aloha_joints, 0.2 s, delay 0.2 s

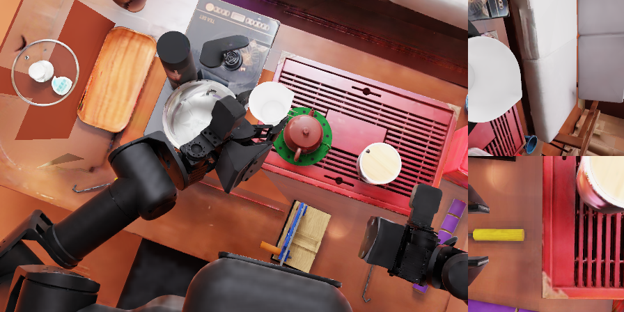R joints 9 -70 41 -121 -111 28 -56, 222 -289 87, 10 -2 -99, -11 -99 1, 45. L joints 4 32 -33 -121 36 32 11, 427 21 214, 73 -55 -41, -55 -82 12, 73. Camera 156 37 1252, 15 3 -99, 21 -98 0
[0.078, 0.561, -0.582, -2.109, 0.631, 0.555, 0.200, 0.70, 0.148, -1.224, 0.708, -2.116, -1.931, 0.491, -0.981, 0.43]

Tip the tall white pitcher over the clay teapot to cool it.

[0.499, 0.638, -0.179, -2.346, 0.543, 0.522, 0.087, 0.31, 0.148, -1.224, 0.708, -2.116, -1.931, 0.491, -0.981, 0.44]
